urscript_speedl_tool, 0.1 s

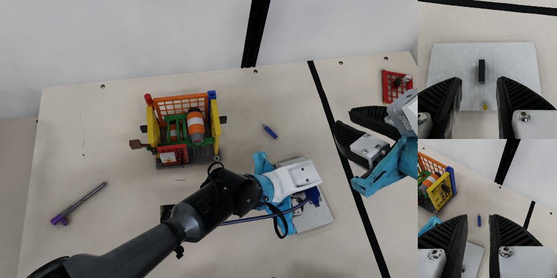R 217 394 207, -40 58 71, 80 -16 58, 22. L 183 621 158, 61 77 19, 27 2 -96, 33. Camera 686, 0 91 42, 100 0 0

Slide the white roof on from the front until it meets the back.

speedl(in_tool([0.000, 0.000, 0.000, 0.00, 0.00, 0.00]), a=5) # right
rq_move(203) # right
speedl(in_tool([0.003, 0.000, 0.061, 0.00, 0.00, 0.00]), a=5) # left
rq_move(188) # left
